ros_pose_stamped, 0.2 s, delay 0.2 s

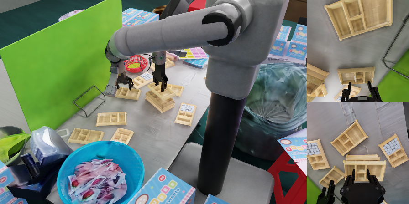R 319 -65 89, 0 0 -100, -90 43 0, 35. L 497 -28 47, 10 -31 -94, 95 31 0, 53. Camera -169 837 849, 39 -67 -64, -87 -50 -1
right_pose: {position: {x: 0.3188, y: -0.0652, z: 0.0890}, orientation: {x: -0.533, y: 0.846, z: -0.001, w: 0.001}}
right_gripper: {position: 0.0352}
left_pose: {position: {x: 0.4969, y: -0.0275, z: 0.0472}, orientation: {x: 0.581, y: 0.797, z: -0.096, w: 0.136}}
left_gripper: {position: 0.0535}

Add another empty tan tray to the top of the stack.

right_pose: {position: {x: 0.3237, y: -0.0604, z: 0.0886}, orientation: {x: -0.539, y: 0.842, z: 0.001, w: 0.000}}
right_gripper: {position: 0.0229}
left_pose: {position: {x: 0.5009, y: -0.0273, z: 0.0447}, orientation: {x: 0.570, y: 0.803, z: -0.102, w: 0.143}}
left_gripper: {position: 0.0539}
